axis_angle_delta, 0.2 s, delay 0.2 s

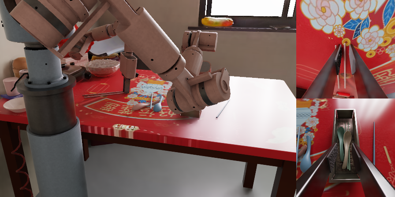R 573 -47 97, 48 43 -77, 67 -74 1, 30. L 408 286 16, -8 4 -100, -16 -99 -3, 15. Camera -105 -867 493, 45 81 -38, 87 -49 0

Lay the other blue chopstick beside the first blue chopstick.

right position: -0.1 0.0 -0.2; rotation: -0.53 0.80 0.28 0.3; gripper: 3.0
left position: -0.1 0.0 4.3; rotation: -0.34 -0.78 -0.53 0.2; gripper: 3.0
